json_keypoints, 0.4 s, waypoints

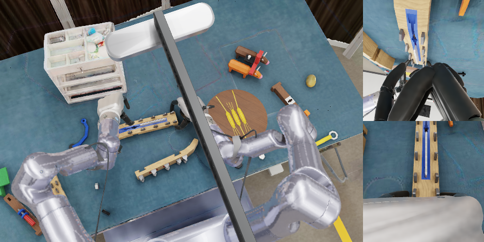R 431 -85 14, 4 70 -71, 100 -5 0, 52, tips -16 92 122, -32 130 144, -31 74 86, -43 74 67, -58 71 57. L 470 57 83, -19 -63 -75, 98 -6 -19, 54, tips 24 88 127, 45 129 145, 34 77 77, 47 83 63, 62 81 51. Camera -24 59 1262, 33 -12 -94, -35 -94 0
{"right": {"points": [426.3, -169.0, 98.9, 394.8, -82.7, 13.7, 466.8, -86.6, 13.7], "thumb": [-16.2, 91.9, 121.9], "index": [-32.2, 130.2, 144.2], "middle": [-31.2, 74.1, 86.1], "ring": [-42.6, 74.2, 67.1], "little": [-58.4, 71.2, 57.1]}, "left": {"points": [493.1, 132.4, 173.2, 506.8, 54.3, 75.8, 434.1, 59.0, 90.1], "thumb": [23.9, 88.4, 127.1], "index": [44.7, 129.4, 144.7], "middle": [33.7, 76.9, 77.0], "ring": [46.7, 83.5, 62.6], "little": [61.6, 80.7, 51.3]}}

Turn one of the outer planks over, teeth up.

{"right": {"points": [427.0, -180.9, 106.8, 393.4, -93.9, 21.5, 472.3, -99.3, 21.6], "middle": [-31.2, 74.1, 86.0]}, "left": {"points": [496.1, 134.3, 177.1, 514.2, 56.9, 78.9, 436.6, 61.1, 93.0], "thumb": [23.8, 88.6, 126.9], "index": [44.7, 128.6, 144.6]}}
